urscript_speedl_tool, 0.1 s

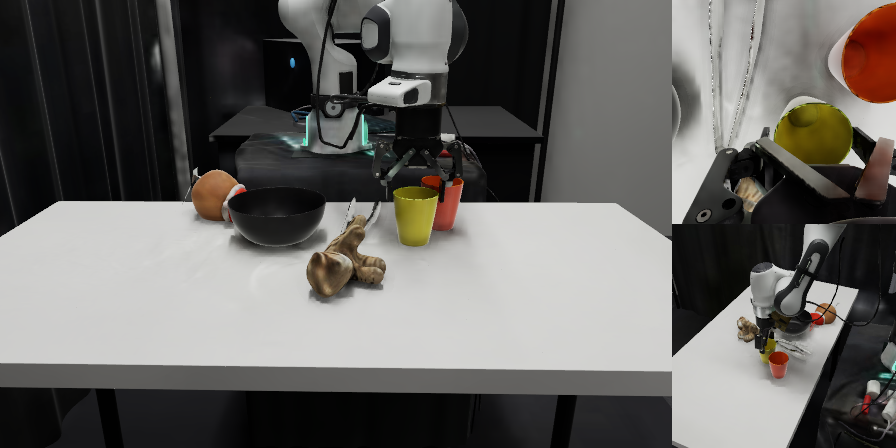R 132 298 924, 0 100 0, 100 0 -1, 85. Camera 373, 0 34 94, 100 1 0

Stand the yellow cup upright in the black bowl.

speedl(in_tool([-0.006, 0.001, -0.004, 0.00, 0.00, 0.00]), a=5)
rq_move(119)
